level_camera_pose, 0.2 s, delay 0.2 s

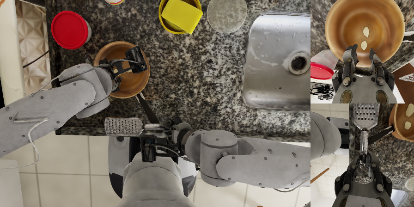R 35 640 -243, -41 91 -9, -6 7 100, 20. L -127 698 -76, 10 99 5, 38 1 -93, 32. Camera 767, 0 97 -25, 100 0 0
R509660189459591491494507600020 L468674231510599505538501407032

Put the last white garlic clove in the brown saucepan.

R505661198457590493498507600000 L445660228535592515537500407033
